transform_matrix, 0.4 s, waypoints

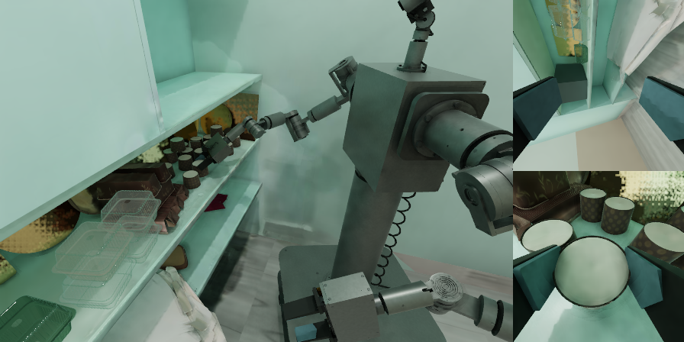R 659 -301 65, 77 28 -58, 34 -94 0, 59. L 348 417 95, 94 2 -33, -33 -1 -95, 82. Base. Head -33 40. Camera 435 694 609, -2 -86 -51, -100 3 0
right matrix: 0.543 0.343 0.766 0.659 0.196 -0.939 0.282 -0.301 0.816 -0.003 -0.578 0.065; gripper: 0.059
left matrix: 0.021 -0.326 0.945 0.348 -1.000 -0.014 0.017 0.417 0.008 -0.945 -0.327 0.095; gripper: 0.082
base: 0.000 0.000 0.000
head: -0.581 0.703

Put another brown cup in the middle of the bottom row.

right matrix: 0.542 0.338 0.769 0.661 0.194 -0.941 0.276 -0.306 0.817 -0.001 -0.576 0.061; gripper: 0.054
head: -0.578 0.703
